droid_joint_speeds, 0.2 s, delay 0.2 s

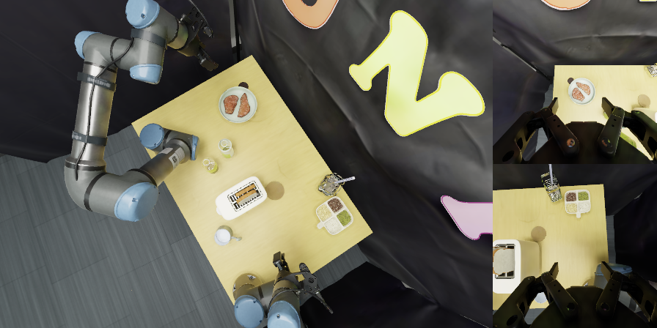R joints -12 -35 -125 -106 74 78, 228 -327 307, 28 1 -96, -2 -100 -1, 88. L joints -45 -54 -110 -86 71 39, 373 479 427, 46 -1 -89, 2 -100 2, 88. Camera 224 -31 1158, 8 13 -99, 86 -51 0

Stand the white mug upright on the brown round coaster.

[0.60, -0.22, -0.30, 0.41, 0.25, 0.66, 0.00, 0.00, 0.00, 0.00, 0.00, 0.00, 0.00, 0.00]
